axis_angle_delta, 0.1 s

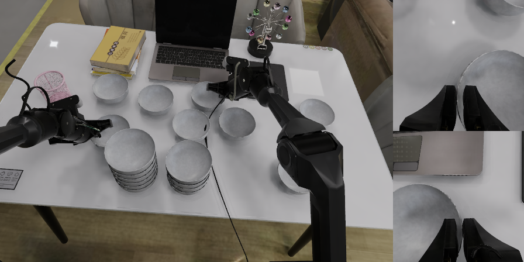R 574 -125 50, 48 19 -85, 7 -98 -18, 5. L 388 270 48, 45 -2 -90, 31 -94 17, 7. Camera -9 1 691, 56 -5 -83, 2 -100 7

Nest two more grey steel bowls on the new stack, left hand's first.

right position: -1.5 -0.4 4.0; rotation: 0.64 -0.02 -0.77 6.8; gripper: 0.0
left position: 1.0 -3.5 4.4; rotation: -0.66 -0.36 -0.66 4.6; gripper: 0.0
